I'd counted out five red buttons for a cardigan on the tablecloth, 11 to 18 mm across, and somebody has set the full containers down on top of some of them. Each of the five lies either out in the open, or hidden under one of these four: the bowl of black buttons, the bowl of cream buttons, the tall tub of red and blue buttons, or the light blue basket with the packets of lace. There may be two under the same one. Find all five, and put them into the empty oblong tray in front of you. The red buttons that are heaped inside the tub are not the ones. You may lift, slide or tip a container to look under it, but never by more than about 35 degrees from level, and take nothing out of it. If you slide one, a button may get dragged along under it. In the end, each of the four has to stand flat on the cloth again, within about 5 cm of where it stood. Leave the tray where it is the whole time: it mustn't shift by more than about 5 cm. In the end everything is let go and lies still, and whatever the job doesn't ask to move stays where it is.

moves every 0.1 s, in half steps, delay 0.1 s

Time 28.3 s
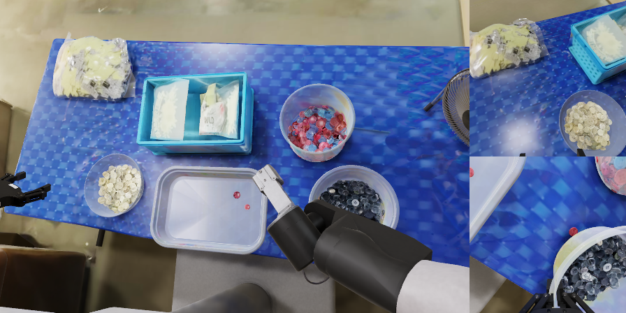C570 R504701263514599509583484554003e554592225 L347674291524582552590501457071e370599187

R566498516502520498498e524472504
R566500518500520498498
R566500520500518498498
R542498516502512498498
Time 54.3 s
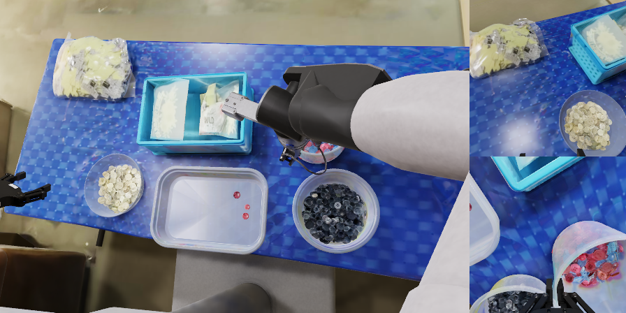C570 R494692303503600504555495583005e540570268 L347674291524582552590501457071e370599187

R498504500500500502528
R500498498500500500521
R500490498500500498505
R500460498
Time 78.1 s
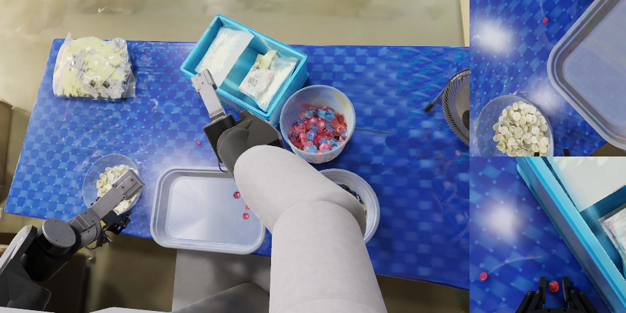C570 R452715326485592536593500537021e497596258 L389696276493594535563531429032e379599181

R502506498500500498493
R502506496
R499504494498500500485
R499504494498498500486
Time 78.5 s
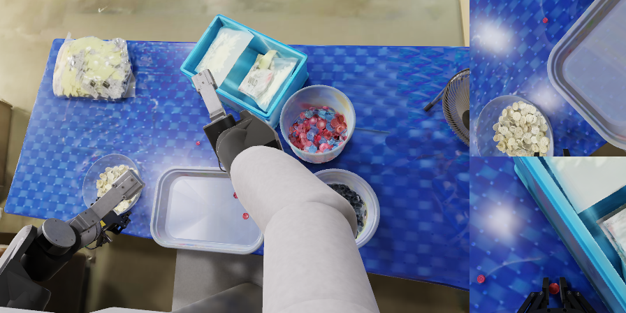C570 R452715327486592537593500536014e496596258 L389696276493594535563531429032e379599181

R499504494498498500488
R501504494500500500488
R501504494500500498488
R501492494
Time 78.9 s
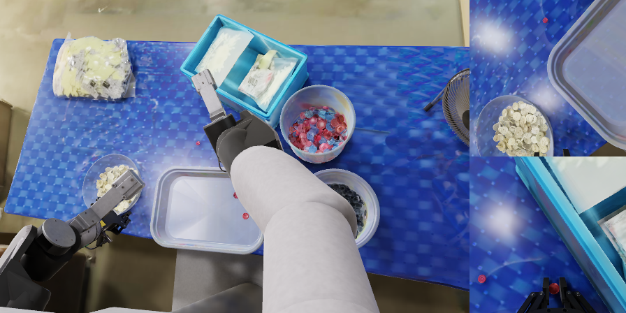C570 R452715327485592537593500537013e496596258 L389696276493594535563531429032e379599181

R501480494
R502454504
R501434508
R499452510
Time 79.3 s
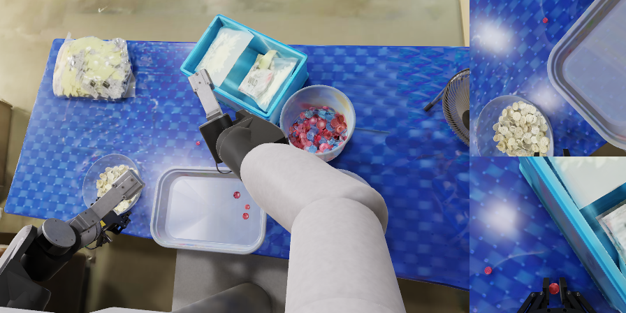C570 R452708325487593536593499537013e504596259 L389696276493594535563531429032e379599181

R499480510
R503496506
R503496506
R503496506
R503496506
R502498504
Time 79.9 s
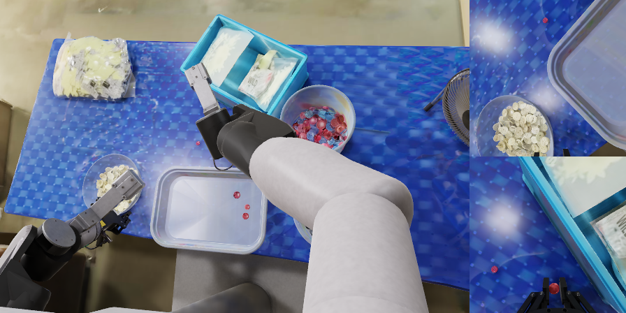C570 R452706326486592536593500537013e510595260 L389696276493594535563531429032e379599181

hold
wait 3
R495470468498494500490
R492442436498488500490
R487448425498486502490
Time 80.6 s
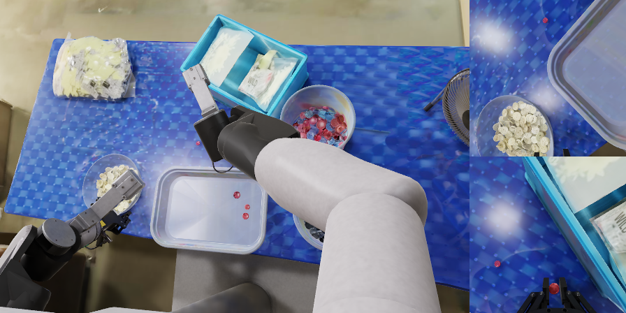C570 R452702322486592536592499539013e514595259 L389696276493594535563531429032e379599181

R489468427498488500490
R491480424496490498490
R491492422496490500490
R491500420496488500490
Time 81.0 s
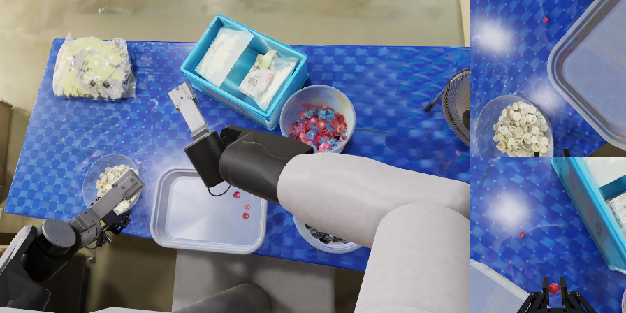C570 R450695308483593534589499546013e525594256 L389696276493594535563531429032e379599181

R493504418496488498490
R491520424498488498490
R492538430498490498490
R494544432496490498490
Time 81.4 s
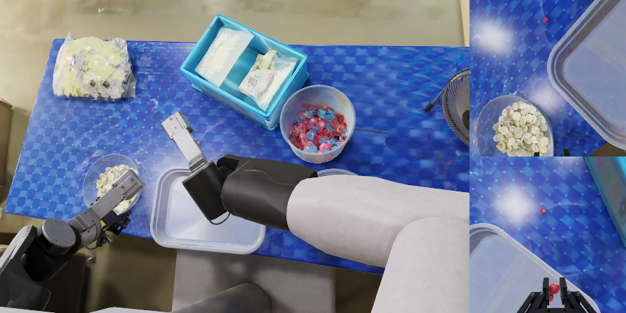C570 R448698293481593531585499553013e527596252 L389696276493594535563531429032e379599181

R494556450496488500490
R495570466496488500490
R502574476498490496490
R499550484498494496490
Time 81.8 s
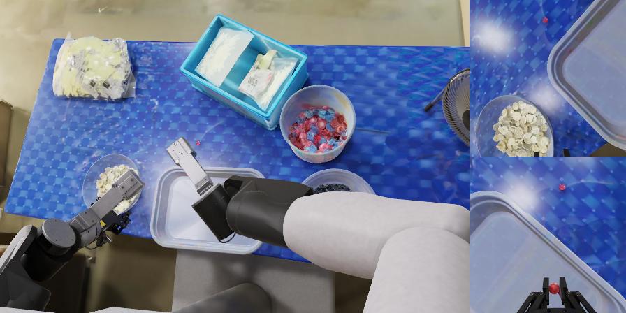C570 R448708287479594528581500559013e525598251 L389696276493594535563531429032e379599181

R499530490
R498512496500500500520
R499504494500500500520
R497494494500500500515
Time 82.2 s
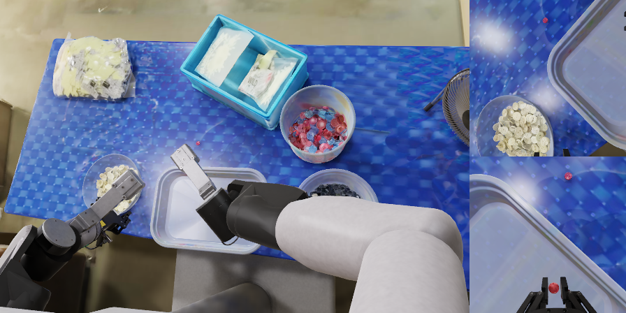C570 R448713285480594527580500559022e521600250 L389696276493594535563531429032e379599181

R498486496
R500442498
R500400500
R496428504
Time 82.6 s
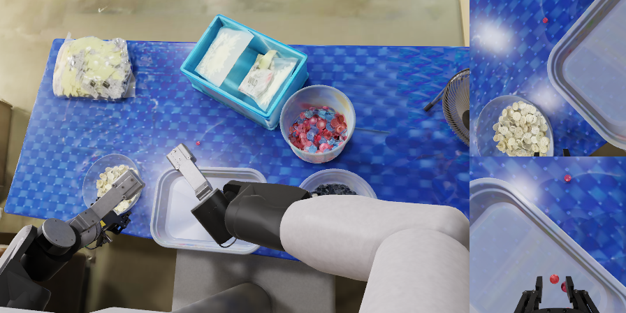C570 R448706284481594527581499559031e525599250 L389696276493594535563531429032e379599181

R496476504
hold
hold
hold
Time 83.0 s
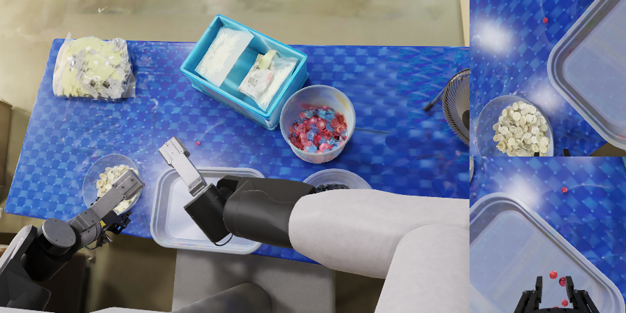C570 R447699285480594527580500559031e529595252 L389696276493594535563531429032e379599181

R511476535
R522454570
R524450590504494504500
R521460578507486505500
R524468570509484505500
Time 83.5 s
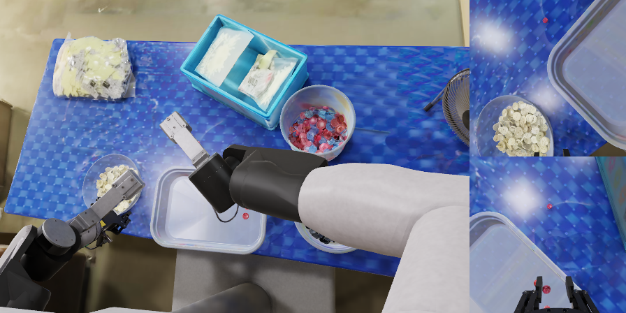C570 R451691298476593527577502564031e532590256 L389696276493594535563531429032e379599181

R518482543504492502500
R520484542504492502500
R515478553504486504500
R526474572508486503500
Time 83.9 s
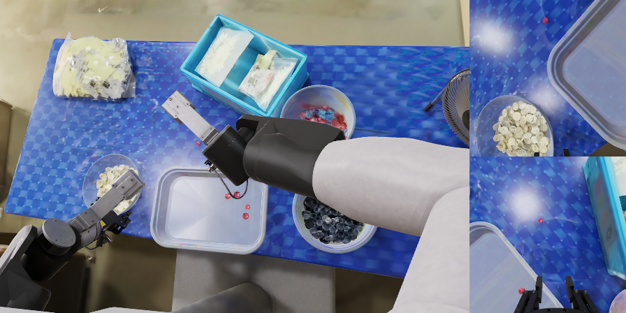C570 R453687308470592527571502570031e535585260 L389696276493594535563531429032e379599181

R518484547504492502500
R520484542504494502500
R519480553504488504500
R524476566506486503500
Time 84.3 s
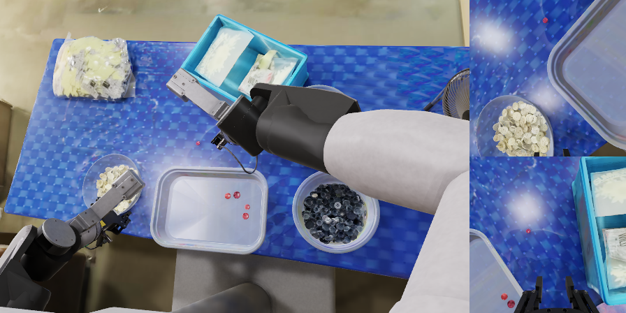C570 R456682318465590528565502576031e537580264 L389696276493594535563531429032e379599181

R520484546504492502500
R515488535504494502500
R513490531504492502500
R515490533504494502500
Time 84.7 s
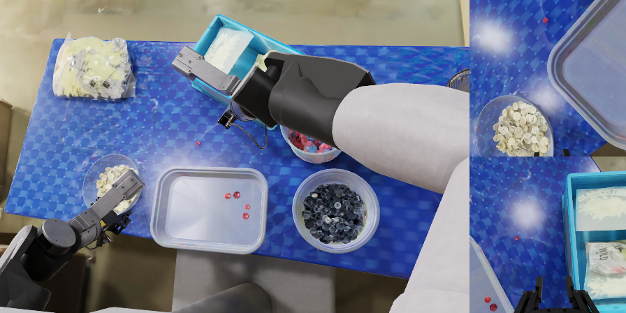C570 R459679325462588528561501579031e537576266 L389696276493594535563531429032e379599181

R510492527502494502500
R508494519
R505494516502496500500
R503496512
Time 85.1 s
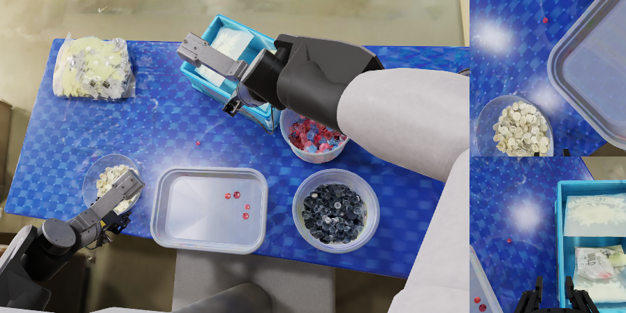C570 R461677331460587528558500582031e537574268 L389696276493594535563531429032e379599181

R503498510
R503498510500496500500
R501498510
R503496512502498500500
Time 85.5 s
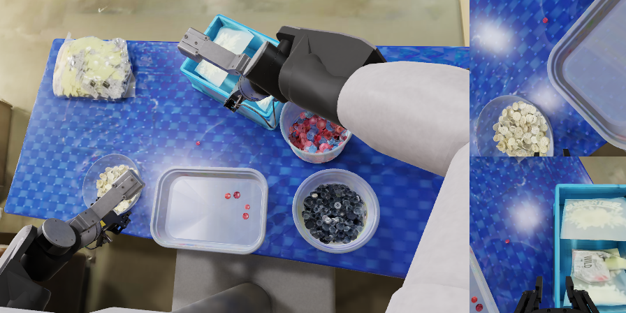C570 R461677333459587527557501582031e537573268 L389696276493594535563531429032e379599181

R501498506
hold
hold
hold
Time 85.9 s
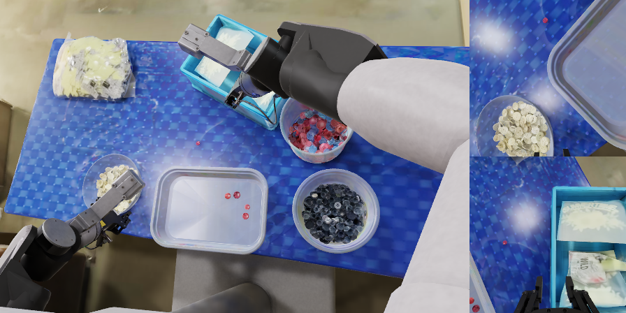C570 R461676334459587528556500583031e536573269 L389696276493594535563531429032e380600183

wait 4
L505502516500498500500e509510513
L523504560502492496500e530532544
L552502612503486490500e555552581
L575492646507486487500e570556608
L583480643507488485500e566544607
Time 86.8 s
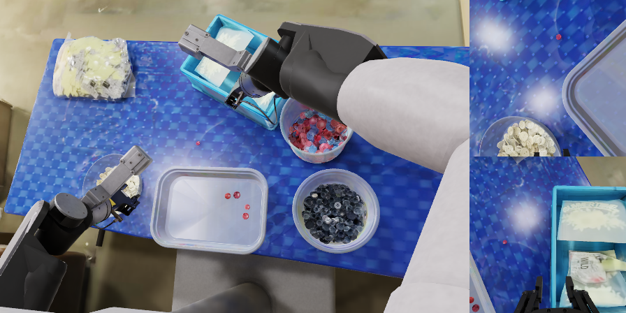C570 R461676334459587528556500583031e536573269 L397696294495593535570529434032e386606193

L565480601505492490500e545524576
L530488547504498496500e521510534
L507498509
hold
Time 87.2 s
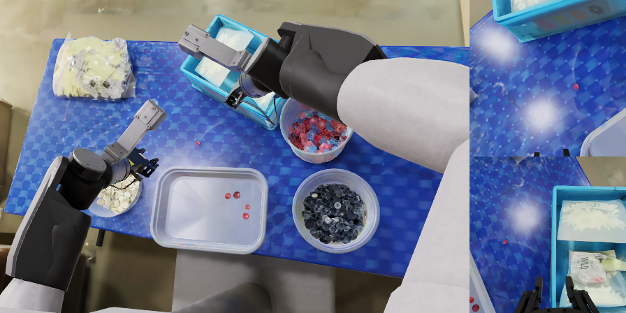C570 R461676334459587528556500583031e536573269 L405694307498593537573527437032e393610205

hold
hold
L506506503498498498500e505502508
L523520514495494494500e509506529
L547536528491490489500e515508559
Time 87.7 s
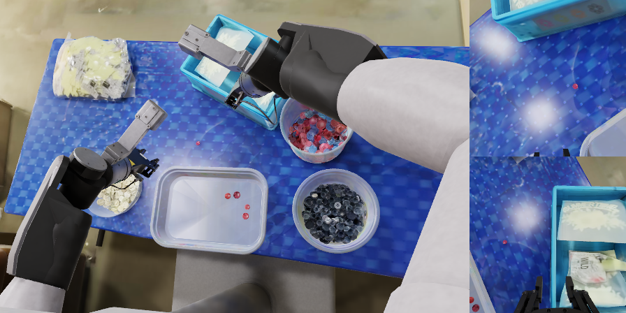C570 R461676334459587528556500583031e536573269 L406695307499593536574525437032e394611207

L562544541485486485500e522508584
L570544546481484486500e527504602
L571536548481486490500e528496610
L566526542479488492500e528488606
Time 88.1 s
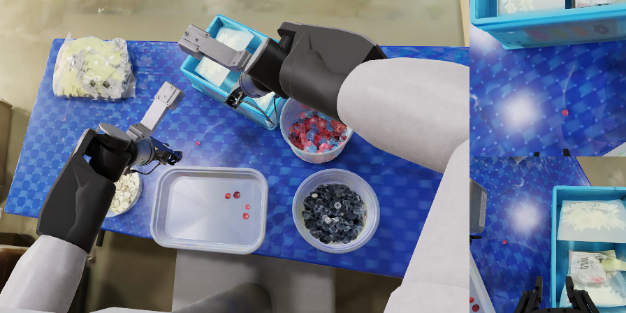C570 R461676334459587528556500583031e536573269 L420705314505597523583508445032e399611225

L553516533480490496500e524482594
L539506527486494497500e519482575
L522502516492496499500e512486545
L507500507e506494520
